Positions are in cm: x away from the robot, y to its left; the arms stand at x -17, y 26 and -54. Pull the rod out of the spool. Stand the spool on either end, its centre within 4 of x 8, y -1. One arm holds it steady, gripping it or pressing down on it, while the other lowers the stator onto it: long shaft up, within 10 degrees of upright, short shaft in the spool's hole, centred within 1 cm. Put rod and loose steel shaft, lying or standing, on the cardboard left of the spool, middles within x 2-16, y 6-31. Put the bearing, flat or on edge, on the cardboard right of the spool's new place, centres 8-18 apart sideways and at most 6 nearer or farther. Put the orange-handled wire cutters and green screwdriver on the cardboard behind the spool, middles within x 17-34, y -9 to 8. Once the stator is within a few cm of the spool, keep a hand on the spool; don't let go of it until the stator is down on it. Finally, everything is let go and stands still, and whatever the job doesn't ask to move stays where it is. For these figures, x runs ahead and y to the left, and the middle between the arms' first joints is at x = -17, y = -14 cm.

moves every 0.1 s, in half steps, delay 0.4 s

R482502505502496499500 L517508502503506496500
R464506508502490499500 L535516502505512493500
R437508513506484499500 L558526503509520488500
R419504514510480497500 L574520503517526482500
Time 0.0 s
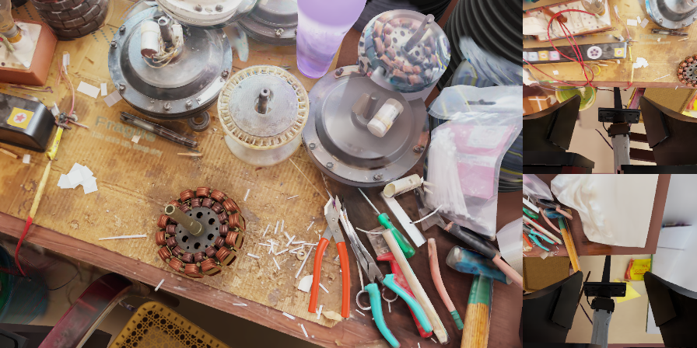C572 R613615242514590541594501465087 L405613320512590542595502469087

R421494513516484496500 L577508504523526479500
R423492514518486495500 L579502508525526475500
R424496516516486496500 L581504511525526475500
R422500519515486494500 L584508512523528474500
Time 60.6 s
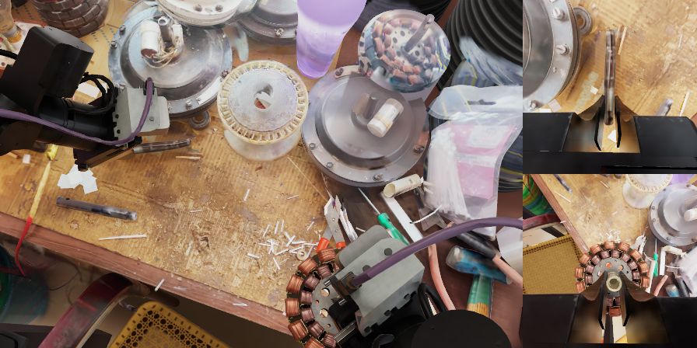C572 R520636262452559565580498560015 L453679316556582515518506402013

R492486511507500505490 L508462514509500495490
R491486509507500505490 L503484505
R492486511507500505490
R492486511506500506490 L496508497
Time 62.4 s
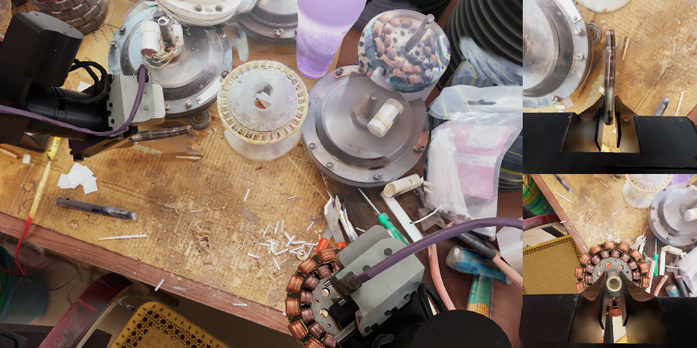C572 R520636262452559565580498560015 L455672318558579518516511402013

R492484511507500505490 L478522459488562499490
R491484509506500506490 L475528454487562498490
R492486511506500506490 L480538454487550498490
R492484511507500505490 L488544461486538496490
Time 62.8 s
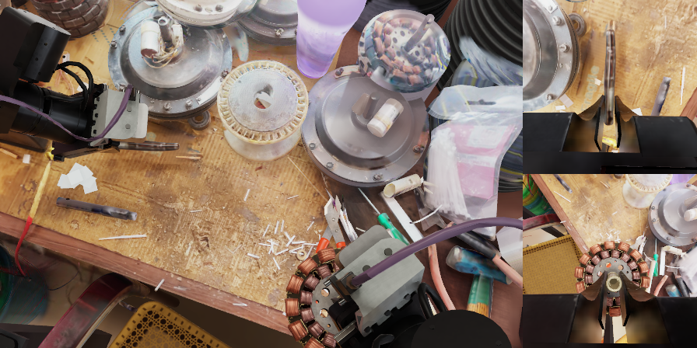C572 R520636262452559565580498560015 L450673315559581506495511401013

R491484509507500505490 L495546469486524496490
R491484509507500505490 L496548472486516496490
R492486511507500505490 L497538474486508496490
R492486511507500505490 L497528474486506496490
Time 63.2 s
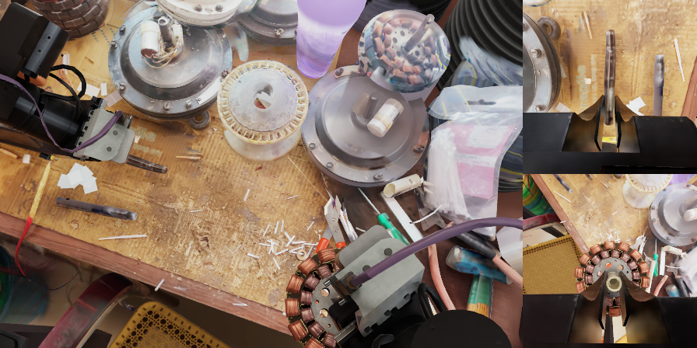C572 R520636262452559565580498560015 L446677313557582491470510405013

R492484511507500505490 L498522476486504496490
R492484511507500505490 L498520476486502496490
R492486511507500505490 L498520476486502496514
R492486511507500505490 L497520474486502496514
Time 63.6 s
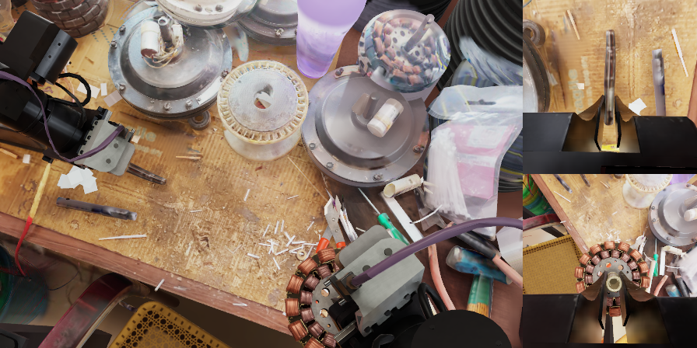C572 R520636262452559565580498560015 L446681312555582487463510408013

R492484511507500505490 L497518477486502496513
R492486511507500505490 L493514483490500499500
R492484511507500505490 L494508489494500501500
R492486511507500505490 L495504491
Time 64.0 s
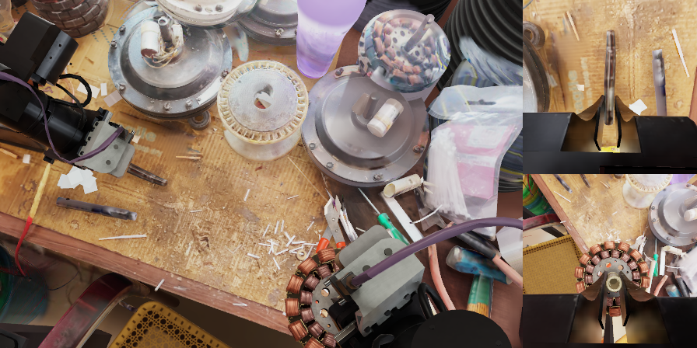C572 R520636262452559565580498560015 L446682312556581486462510408020

R492484511506500506490 L496502493
R491484509506500506490 L496484493
R491484509507500505490 L497466495
R491486509507500505490 L508438498497490504500
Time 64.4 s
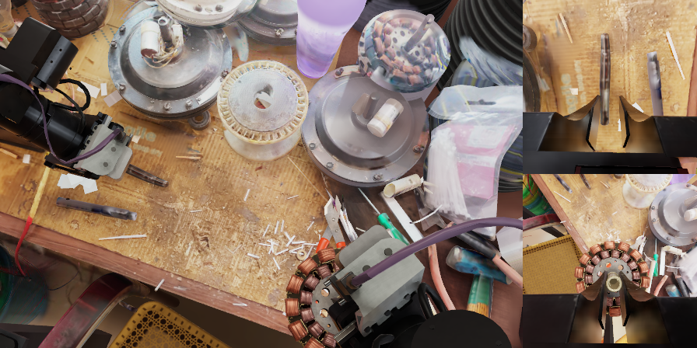C572 R520636262452559565580498560015 L446683310558580483462507408027

R492486511507500505490 L521412505499482503500
R492486511507500505490 L535404518502466504506
R492484511507500505490 L545406524505456504506
R492484511507500505490 L545422526502448508508
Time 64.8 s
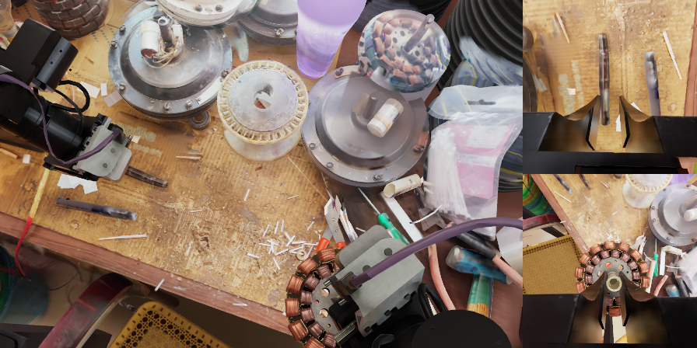C572 R520636262452559565580498560015 L446683309557580481462505408027

R492486511507500505490 L544432535503442510505
R492484511507500505490 L547432545507436510507
R492486511507500505490 L549428553513434507500
R492486511507500505490 L553424556514434506507
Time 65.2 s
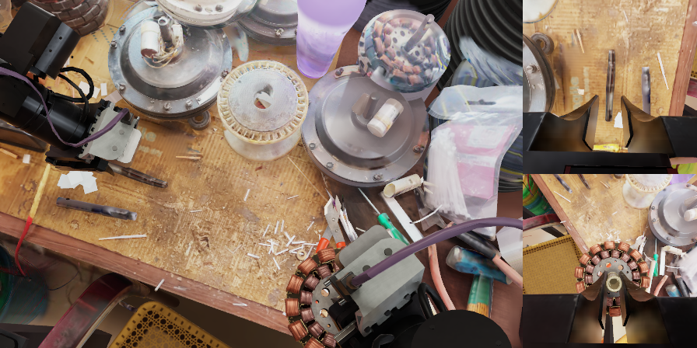C572 R520636262452559565580498560015 L450674309558580485473501404033

R492486511507500505490 L553420560516432505500
R492486511507500505490 L556418563517432502507
R492484511507500505490 L555424561517432502505
R492484511506500506490 L555434561515432503508
